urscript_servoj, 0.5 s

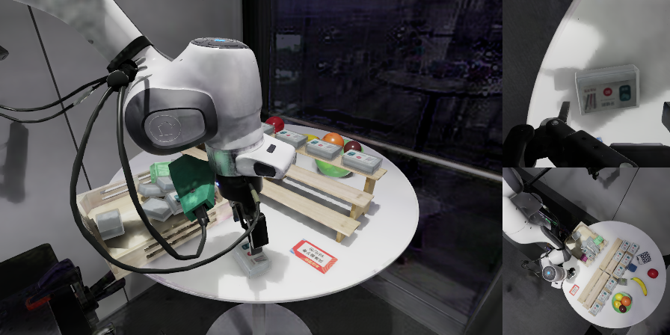R joints -15 6 -7 -141 9 153 -6, 470 -186 78, 10 1 -99, 38 93 5, 83. Camera 200 -490 453, 60 64 -49, 73 -69 -1
servoj([-0.2592, 0.1048, -0.1263, -2.4692, 0.1544, 2.6690, -0.0993])
rq_move(2)

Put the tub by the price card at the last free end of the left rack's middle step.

servoj([-0.2507, 0.0815, -0.1239, -2.5290, 0.0898, 2.7438, -0.1862])
rq_move(0)
